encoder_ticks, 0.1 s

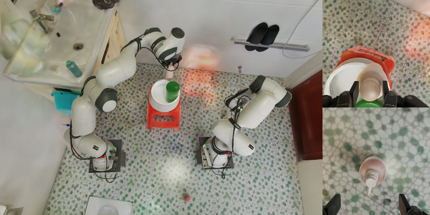R joints -42 54 2 -132 12 186 10, 319 -707 227, 0 1 -100, -90 -44 -1, 87. L joints -28 33 -29 -70 25 101 -73, 519 -91 753, 16 6 -98, 28 -96 -1, 39. Camera -183 -12 1727, 37 -1 -93, -3 -100 0
1566,2663,2071,545,2186,4162,2164,87,1731,2419,1720,1253,2328,3202,1214,39

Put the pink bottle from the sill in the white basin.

1566,2663,2071,545,2186,4162,2164,88,1735,2411,1718,1230,2326,3219,1209,0
